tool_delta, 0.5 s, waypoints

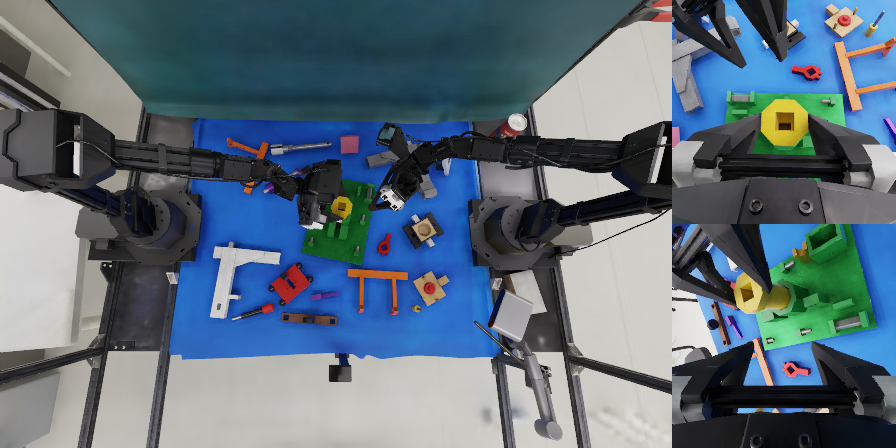R 114 658 200, -58 77 -28, 40 56 73, 65. L 29 662 183, 73 67 -15, -20 0 -98, 50. Camera 801, 2 98 21, 100 -2 0

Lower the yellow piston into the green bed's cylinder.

R500500500500500500500 L486500512498499500458
